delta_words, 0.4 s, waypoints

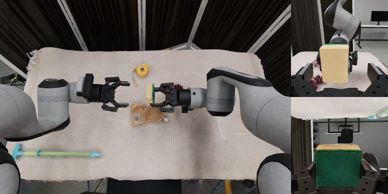R 42 679 284, -99 10 6, -6 -1 -100, 60. L -66 625 274, 100 5 -1, -1 -1 -100, 85. Camera 867, 1 92 39, 100 -1 0

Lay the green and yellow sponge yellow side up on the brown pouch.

R left 22 up 8 near 3 ccw 2 tipleft 4 open 1 L right 5 down 7 away 9 tipaway 1 tipright 2 open 1
